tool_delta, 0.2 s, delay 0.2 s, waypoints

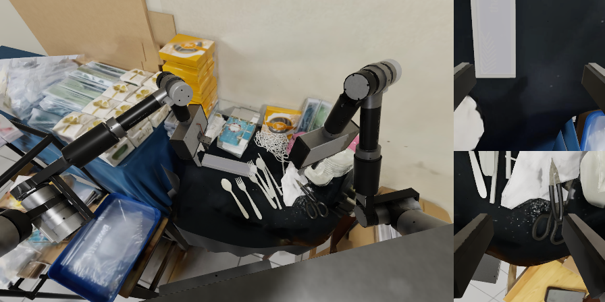R 237 540 320, -1 100 0, 91 1 41, 41. L -82 618 419, 21 98 -6, -26 -1 -97, 65. Base. Head -12 57. Camera 723, 0 82 58, 100 0 0

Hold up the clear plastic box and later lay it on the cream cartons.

R500500500500500501499 L502493506500500500495 B500500499
